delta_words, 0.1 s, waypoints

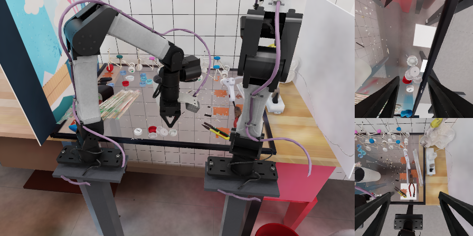R 253 314 781, 4 88 48, 99 1 -10, 90. L -31 562 710, -3 100 -1, 4 -1 -100, 52. Camera 635, -1 62 79, 100 1 0

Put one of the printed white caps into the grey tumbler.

R right 0 L right 10 down 23 away 3 ccw 1 tipright 1 close 1
